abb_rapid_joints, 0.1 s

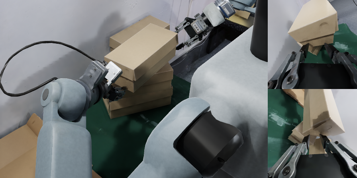R joints -95 21 65 121 14 11 -56, 402 -226 236, 47 68 -57, 72 9 69, 35. L joints 47 -34 -13 -126 -23 28 52, 392 31 237, 29 -82 -50, -93 -12 -34, 54. Camera -171 561 888, 51 -55 -66, -73 -68 0
T_ROB_R: MoveAbsJ [-94.6,20.9,65.3,121.5,14.5,11.0,-56.1], vmax, fine, tool0;
T_ROB_R: g_MoveTo 35.3;
T_ROB_L: MoveAbsJ [46.6,-34.0,-13.1,-126.1,-23.0,27.6,52.1], vmax, fine, tool0;
T_ROB_L: g_MoveTo 54.1;

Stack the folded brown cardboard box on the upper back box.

T_ROB_R: MoveAbsJ [-92.6,17.2,63.0,115.8,16.3,14.0,-54.9], vmax, fine, tool0;
T_ROB_R: g_MoveTo 34.5;
T_ROB_L: MoveAbsJ [37.3,-40.1,-5.3,-121.4,-19.2,30.2,53.6], vmax, fine, tool0;
T_ROB_L: g_MoveTo 53.8;
